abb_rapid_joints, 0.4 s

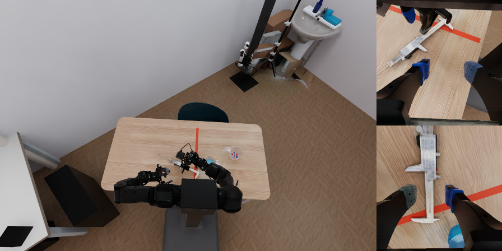R joints 44 3 -71 60 32 13 -56, 268 74 66, 8 20 -98, 93 -37 0, 43. L joints -17 -77 69 93 -24 -25 -26, 159 169 129, 25 -72 -64, -95 -33 0, 55. Camera -121 39 1347, 47 2 -88, 5 -100 0
T_ROB_R: MoveAbsJ [43.9,3.3,-70.5,59.5,32.3,12.6,-55.7], vmax, fine, tool0;
T_ROB_R: g_MoveTo 43.3;
T_ROB_L: MoveAbsJ [-16.9,-77.2,69.3,93.2,-24.0,-25.1,-25.6], vmax, fine, tool0;
T_ROB_L: g_MoveTo 54.5;

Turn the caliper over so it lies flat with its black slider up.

T_ROB_R: MoveAbsJ [43.3,2.6,-71.1,57.6,31.6,12.7,-54.9], vmax, fine, tool0;
T_ROB_R: g_MoveTo 30.7;
T_ROB_L: MoveAbsJ [-16.9,-77.3,69.3,93.2,-24.1,-25.1,-25.7], vmax, fine, tool0;
T_ROB_L: g_MoveTo 55.2;
